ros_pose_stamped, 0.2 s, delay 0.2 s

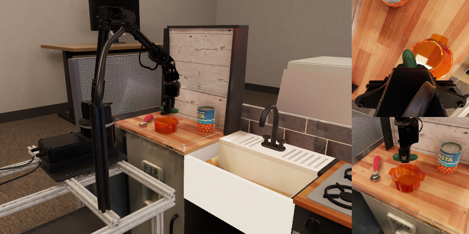R 304 57 73, 1 0 -100, -86 -50 -1, 20. Camera -329 -728 346, 62 73 -29, 76 -65 0
pose: {position: {x: 0.3037, y: 0.0568, z: 0.0727}, orientation: {x: -0.867, y: 0.498, z: -0.006, w: 0.005}}
gripper: {position: 0.0203}

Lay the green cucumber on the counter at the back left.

pose: {position: {x: 0.3402, y: 0.0999, z: 0.0596}, orientation: {x: -0.912, y: 0.411, z: -0.005, w: 0.000}}
gripper: {position: 0.0139}
